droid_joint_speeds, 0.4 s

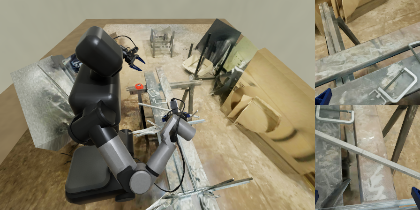R joints -35 -51 16 -112 93 -71 42, 394 -62 144, 19 75 -64, 98 -10 18, 102. L joints 34 38 73 -131 -75 -82 -55, 243 414 229, 76 -30 -57, -38 -93 -1, 102. Camera 181 -560 831, 13 65 -74, 98 -19 0

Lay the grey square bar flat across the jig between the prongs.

[-0.55, -0.03, 0.49, 0.11, 0.18, -0.06, -0.03, 0.00, 0.00, 0.00, 0.00, 0.00, 0.00, 0.00, 0.00, 0.00]
